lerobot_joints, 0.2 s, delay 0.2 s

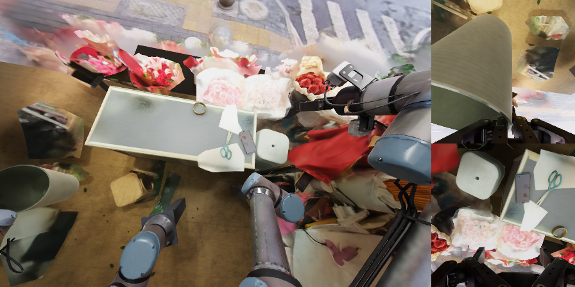R joints 45 -127 111 -94 -71 -41, 369 -367 410, 46 -1 -89, 0 100 -1, 87. L joints 149 -79 120 -167 -126 49, 325 794 210, 75 10 -65, -3 99 12, 7. Camera 205 46 773, 24 -16 -96, -22 -97 11
{"right_j1.pos": 44.8, "right_j2.pos": -126.8, "right_j3.pos": 111.2, "right_j4.pos": -94.2, "right_j5.pos": -71.4, "right_j6.pos": -41.4, "right_grip.pos": 100, "left_j1.pos": 148.8, "left_j2.pos": -78.6, "left_j3.pos": 119.8, "left_j4.pos": -166.9, "left_j5.pos": -125.5, "left_j6.pos": 48.9, "left_grip.pos": 9}

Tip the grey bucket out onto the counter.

{"right_j1.pos": 44.8, "right_j2.pos": -126.8, "right_j3.pos": 111.2, "right_j4.pos": -94.2, "right_j5.pos": -71.4, "right_j6.pos": -41.4, "right_grip.pos": 100, "left_j1.pos": 123.3, "left_j2.pos": -103.6, "left_j3.pos": 131.6, "left_j4.pos": -167.9, "left_j5.pos": -92.7, "left_j6.pos": 26.8, "left_grip.pos": 0}
